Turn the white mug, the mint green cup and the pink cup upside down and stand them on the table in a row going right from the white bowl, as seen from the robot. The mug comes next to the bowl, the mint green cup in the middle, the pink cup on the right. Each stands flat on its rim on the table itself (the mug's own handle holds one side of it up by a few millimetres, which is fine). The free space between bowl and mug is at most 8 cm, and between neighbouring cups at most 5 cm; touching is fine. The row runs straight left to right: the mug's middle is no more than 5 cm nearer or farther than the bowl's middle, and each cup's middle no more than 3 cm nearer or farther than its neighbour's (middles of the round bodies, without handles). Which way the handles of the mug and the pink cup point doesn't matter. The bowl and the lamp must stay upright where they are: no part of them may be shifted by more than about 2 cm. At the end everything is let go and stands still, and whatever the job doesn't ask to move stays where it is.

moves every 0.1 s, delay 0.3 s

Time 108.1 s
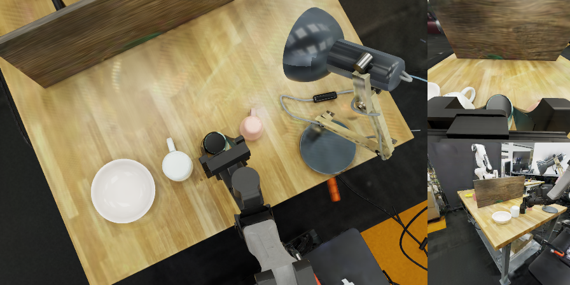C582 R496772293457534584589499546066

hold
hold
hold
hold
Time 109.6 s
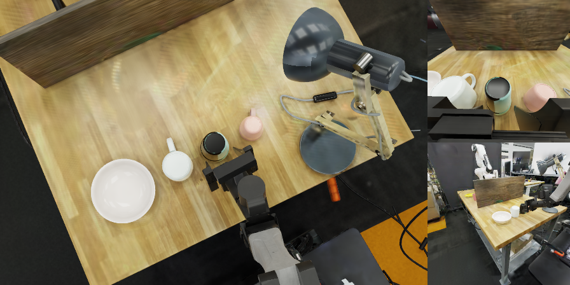C582 R501778284458541581589502545074

R505436493506499501500
R502452495503498499500
R500471492
R500488494497498498500
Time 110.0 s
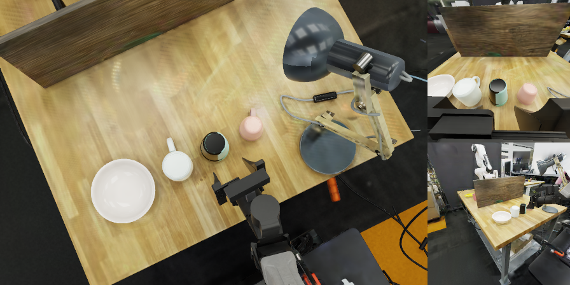C582 R505763278458535584590501544074

R499495496497498498500
R499492499
R499488501
R499486502
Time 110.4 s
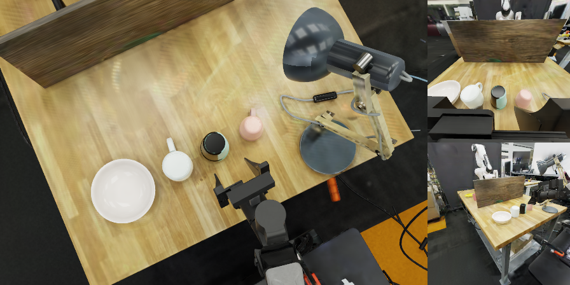C582 R505755276457534584589501545074

R499485503
R499485504
R499487505
R499492503
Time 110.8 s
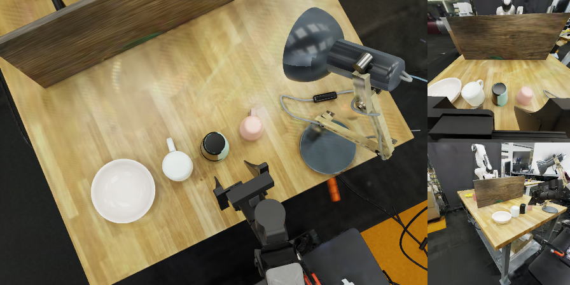C582 R505756275457537582589502546074

R500498501
hold
hold
hold
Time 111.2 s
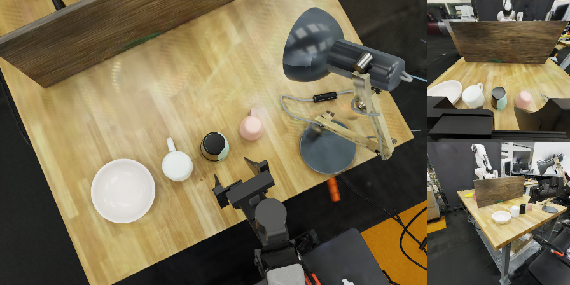C582 R505752276456534583589500546074

hold
hold
hold
hold
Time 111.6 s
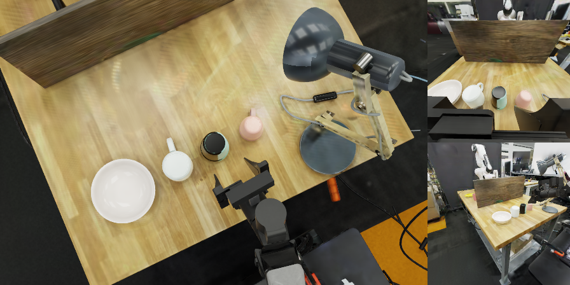C582 R505753276456535583589500546074

hold
hold
hold
hold
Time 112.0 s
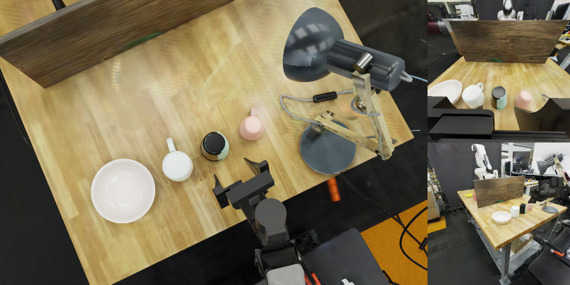C582 R505753276456535583589500546074

hold
hold
hold
hold
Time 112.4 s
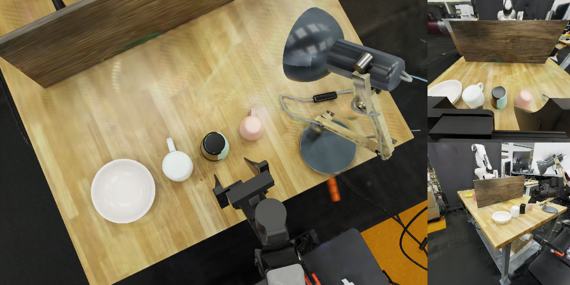C582 R505753276456535583589500546074

done
